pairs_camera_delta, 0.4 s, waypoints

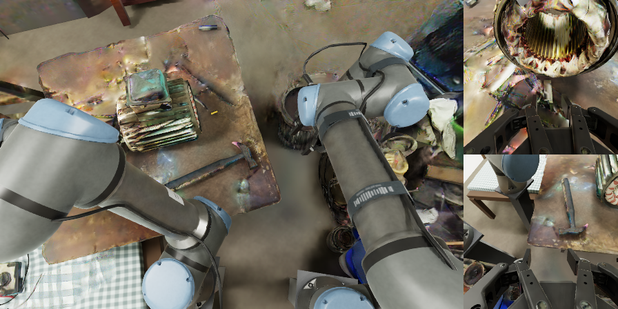R 175 -31 844, -48 59 65, -40 -81 44, 60. L -376 -56 1030, 67 -2 74, 38 87 -32, 42. Camera 975, -8 -32 -94

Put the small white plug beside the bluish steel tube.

R: position x=+0 y=+0 z=+0 rotation rx=+0.3 ry=+0.0 rz=+0.1 grip=+1 | L: position x=+20 y=+2 z=+28 rotation rx=-0.2 ry=-0.2 rz=+0.5 grip=-4
